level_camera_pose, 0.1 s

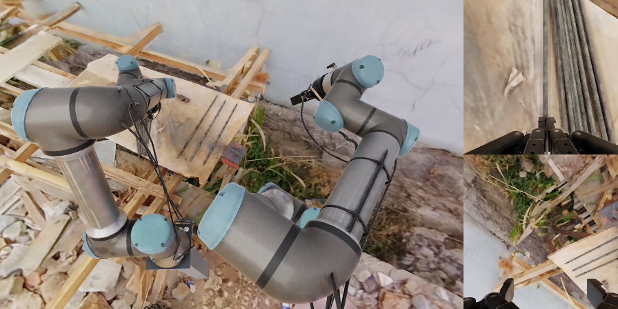R 238 662 625, -26 82 52, -90 0 -45, 87. L -414 924 766, -1 100 -1, -100 -1 -6, 5. Camera 965, -2 86 51, 100 2 0
R560665406474582552410500455087 L396731441499600499400499494005

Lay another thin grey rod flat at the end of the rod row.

R560666406474582551410500455088 L397729442499600500400499494000
